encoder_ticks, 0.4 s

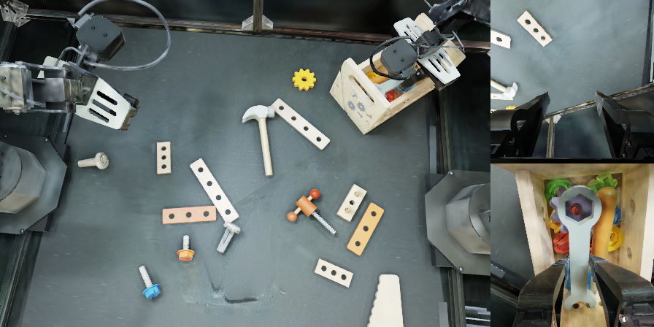R joints -68 4 29 15 59 -111, 281 -308 63, -13 18 -98, 82 58 0, 20. L joints 13 -24 41 26 61 -62, 138 227 167, 42 -15 -89, 43 90 5, 60. Camera -122 -21 711, 29 3 -96, 9 -100 0
1273,2095,2383,2222,2724,787,20,2195,1770,2510,2343,2739,1346,60

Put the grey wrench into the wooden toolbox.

1278,2096,2383,2221,2724,786,7,2195,1770,2510,2343,2739,1346,60
